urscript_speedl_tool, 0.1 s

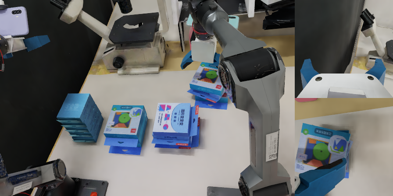R 62 648 668, 5 96 29, 95 4 -31, 128. L -494 438 693, -11 49 87, 99 -4 15, 128. Camera 761, -16 74 66, 98 21 0

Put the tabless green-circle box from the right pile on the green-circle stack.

speedl(in_tool([0.019, 0.008, 0.037, -0.10, -0.01, 0.16]), a=5) # right
rq_move(0) # right
speedl(in_tool([0.000, 0.000, 0.000, 0.00, 0.00, 0.00]), a=5) # left
rq_move(1) # left
